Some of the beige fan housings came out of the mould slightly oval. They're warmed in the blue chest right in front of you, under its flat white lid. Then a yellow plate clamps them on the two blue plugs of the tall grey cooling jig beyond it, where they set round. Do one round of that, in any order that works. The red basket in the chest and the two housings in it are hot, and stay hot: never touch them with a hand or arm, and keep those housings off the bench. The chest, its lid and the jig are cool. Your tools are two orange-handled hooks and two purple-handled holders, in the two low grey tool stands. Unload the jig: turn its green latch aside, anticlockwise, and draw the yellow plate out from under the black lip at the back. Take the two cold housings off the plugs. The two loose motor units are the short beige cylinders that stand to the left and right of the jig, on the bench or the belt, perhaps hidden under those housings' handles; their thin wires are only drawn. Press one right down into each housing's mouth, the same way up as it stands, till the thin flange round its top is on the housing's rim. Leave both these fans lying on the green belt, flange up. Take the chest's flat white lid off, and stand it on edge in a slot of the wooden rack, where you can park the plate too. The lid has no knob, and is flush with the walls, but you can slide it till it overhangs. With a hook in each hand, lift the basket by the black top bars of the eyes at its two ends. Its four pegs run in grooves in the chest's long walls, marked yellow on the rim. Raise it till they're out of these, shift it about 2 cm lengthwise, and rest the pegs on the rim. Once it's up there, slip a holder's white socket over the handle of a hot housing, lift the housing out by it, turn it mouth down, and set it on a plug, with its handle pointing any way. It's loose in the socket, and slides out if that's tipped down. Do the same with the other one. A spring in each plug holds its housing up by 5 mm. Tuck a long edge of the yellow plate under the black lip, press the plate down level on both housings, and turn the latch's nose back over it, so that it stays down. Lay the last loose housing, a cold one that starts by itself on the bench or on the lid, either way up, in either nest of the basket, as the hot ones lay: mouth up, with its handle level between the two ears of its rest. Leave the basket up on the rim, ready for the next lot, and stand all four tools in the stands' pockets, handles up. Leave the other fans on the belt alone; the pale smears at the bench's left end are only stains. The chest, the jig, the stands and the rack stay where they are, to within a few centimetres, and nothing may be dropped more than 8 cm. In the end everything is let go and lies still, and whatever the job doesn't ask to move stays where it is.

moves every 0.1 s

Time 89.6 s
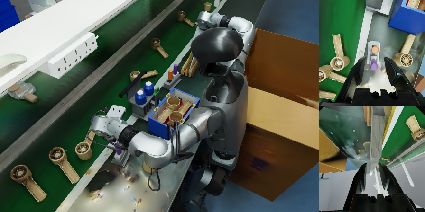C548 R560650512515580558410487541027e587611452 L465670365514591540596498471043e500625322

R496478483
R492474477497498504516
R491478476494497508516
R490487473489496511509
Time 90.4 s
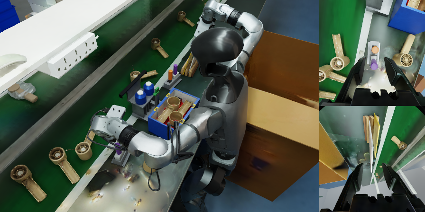C548 R555640495496592539411479541043e592607447 L465670365514591540596498471043e500625322

R481511465480496512500
R477517467479496511500
R474520470479496511500
R470523475480496511500
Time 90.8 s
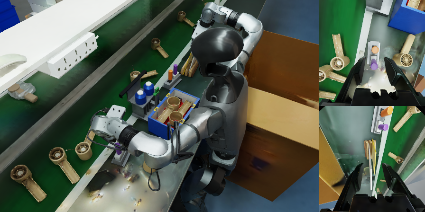C548 R548646485483597516412478542043e592608447 L465670365514591540596498471043e500625322

R468524478482496511500
R477518485487497508500
R477518488487499507500
R473520488485499508500
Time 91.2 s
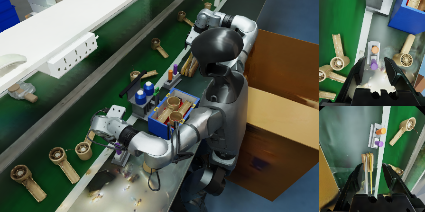C548 R539655480475597499412477543043e588610451 L465670365514591540596498471043e500625322

R476518489487500507500
R476517491486502506500
R474517491485502505500
R475516492486503504500
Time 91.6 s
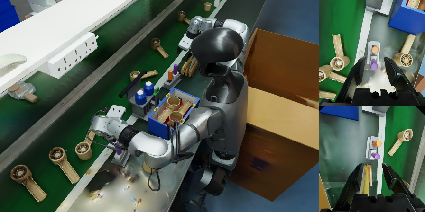C548 R530663476469594483414480547043e582615455 L465670365514591540596498471043e500625322

R479512494489504502500
R482509494490504501500
R484507494491504500500
R486504496493504501500
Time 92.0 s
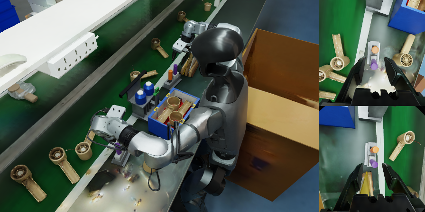C548 R524667475469592475416486552043e576620458 L465670365514591540596498471043e500625322

R488503496494503501500
R490501496496502501500
R491499496495501499500
R491499495494501496500
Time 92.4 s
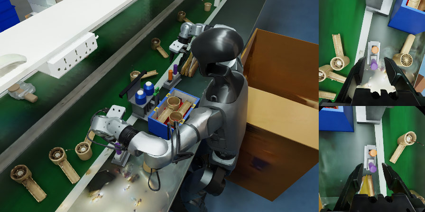C548 R521669473471591470417491555043e573622459 L465670365514591540596498471043e500625322

R491500495493501494500
R493501496493501493500
R496500498495501496500
R498498500
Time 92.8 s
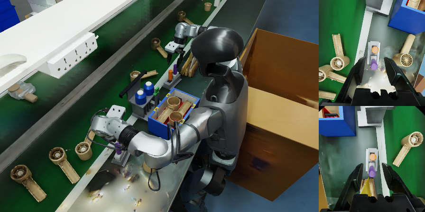C548 R520670472477590464417501556043e567624459 L465670365514591540596498471043e500625322

R498497500
R497497499
R497497498
R497497498
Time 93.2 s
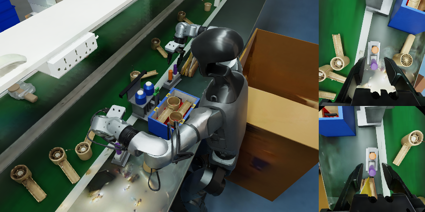C548 R520670473477590464417501556043e567624459 L465670365514591540596498471043e500625322

R497497498
R498498499
hold
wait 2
R498509496 L501509505500501500500
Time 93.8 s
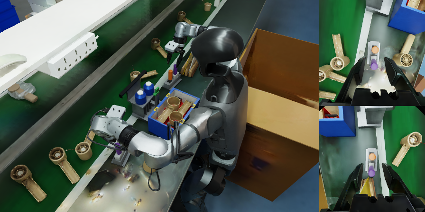C548 R519670472476590464417501556043e567624459 L465670365513591540596499471043e500626322

R495518492 L503518509
R494525490 L505525512500502499500
R494526490 L506526513
R495523492 L505523512
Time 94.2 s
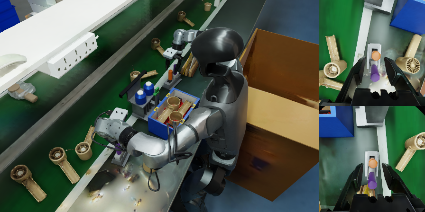C548 R517678469476590463417501556043e566627459 L466678369514591540595498470043e499628324

R496520493 L504521511
R498512496 L503513507
R500506499 L502506503
R500502500501500499460 L502502501500500500460
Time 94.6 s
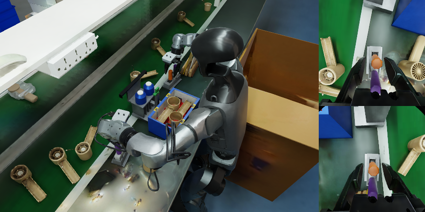C548 R516681467476590463417501556036e566628459 L467682371514591540595499469035e498629324

R501502500501500499460 L502502501500501499460
R501502501501500499472 L502502500500500499472
R501501501500500499481 L501501499500500499481
R501501501500501499481 L501501500500500499481
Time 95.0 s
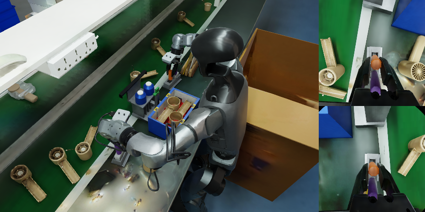C548 R516681467477590463417501555020e566628459 L467682371514591540595499469020e498629325

R501501501500500499481 L501501500500500499481
R501492500 L501493500
R501483500 L501484500
R500475499 L500476500
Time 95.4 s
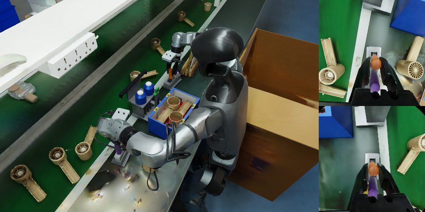C548 R516679467478591464417502555020e566627459 L467679371515591540595497469020e498628324

R499472499 L500473500
R499469492501502503490 L503472503
R499466485501503506490 L507471505500501501490
R501461466499502505490 L521467512501503501490
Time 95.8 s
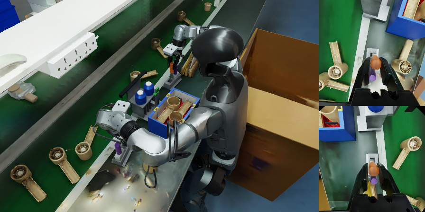C548 R517668465474591467419498558020e570621459 L469670372516590540595498468020e499625324

R501459451497499503490 L532464517503505500490
R505466449497498501490 L538469518503506499490
R509475454497498500490 L536476516503506499490
R510480459497499500490 L534480513502505499490
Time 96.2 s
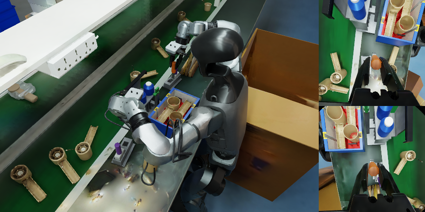C548 R519656450473590465418497557020e575615457 L482660378520589541592497461020e501622323

R507486471 L523486509502503500490
R509491471498499500490 L525487508502503501490
R511494467499498499490 L530487508502504501490
R514494460499497499490 L536485510502505501490
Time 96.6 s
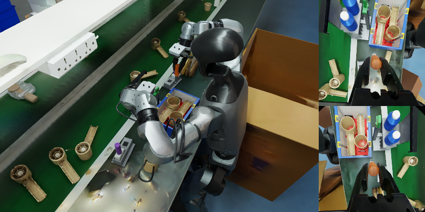C548 R522653439474590465417497555020e577613456 L492655381522588542590498456020e502620322

R513499466499498498490 L536490508501505501490
R511504475499498497490 L533495506499505502490
R508505482499499497490 L528498504498504502490
R506504485 L522499503499503502490
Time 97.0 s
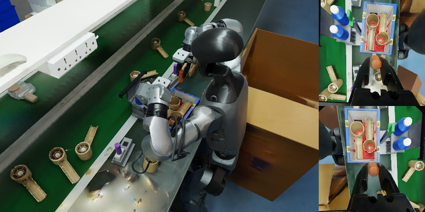C548 R526654431476590464416499554020e577612456 L503653383523589540587500451020e501618324

R505503489499499499490 L516499502
R503501493 L512501502499502501490e494501506
R501500497 L510502501498503501490e494501507
L508502501498503501490
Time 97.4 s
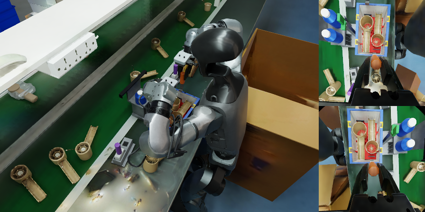C548 R527654429477591464415500553020e576612456 L508654384524590537585499448020e500618326

L506501501
L506501502499502501490
L507502501
L506502501499502501490
